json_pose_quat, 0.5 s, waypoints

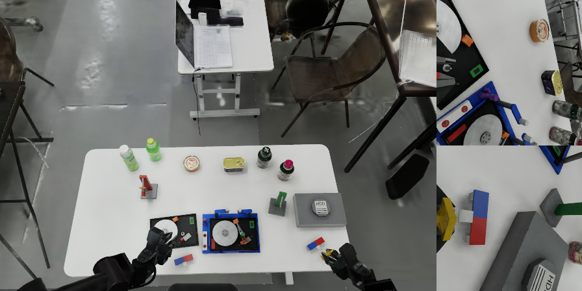R 360 -478 45, 58 41 -70, 58 -82 0, 16. L 388 144 139, 67 -38 -64, -45 -89 6, 17. Camera 70 -49 1437, 49 2 -87, 3 -100 0
{"right": {"position": [0.360, -0.478, 0.045], "rotation": [0.116, -0.879, -0.280, -0.367], "gripper": 0.016}, "left": {"position": [0.388, 0.144, 0.139], "rotation": [0.123, 0.884, -0.196, 0.407], "gripper": 0.017}}

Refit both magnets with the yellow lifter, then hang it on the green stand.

{"right": {"position": [0.362, -0.467, 0.068], "rotation": [0.100, -0.892, -0.238, -0.371], "gripper": 0.000}, "left": {"rotation": [0.121, 0.884, -0.198, 0.406]}}
